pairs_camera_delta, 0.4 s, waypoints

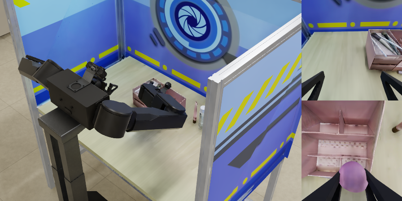R 64 31 2198, 33 46 82, 71 45 -54, 35. L -224 -96 2256, 65 -14 74, 71 45 -54, 97. Camera 1513, 0 -78 -63

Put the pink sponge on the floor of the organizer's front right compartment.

R: position x=+4 y=+14 z=+10 rotation rx=-0.4 ry=+0.6 rz=+0.3 grip=-11 | L: position x=+0 y=+0 z=+0 rotation rx=+0.0 ry=-0.2 rz=+0.2
